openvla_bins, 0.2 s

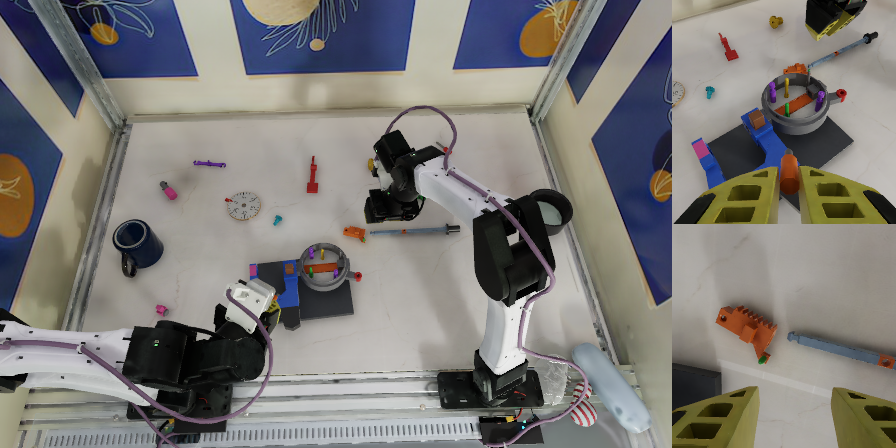R 103 -12 1040, -22 38 90, 96 -9 27, 35. L -118 140 816, 43 -42 80, 88 41 -25, 8. Camera 977, -1 -51 -86

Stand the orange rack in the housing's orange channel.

114 128 129 116 147 144 98 128 128 128 128 128 128 0
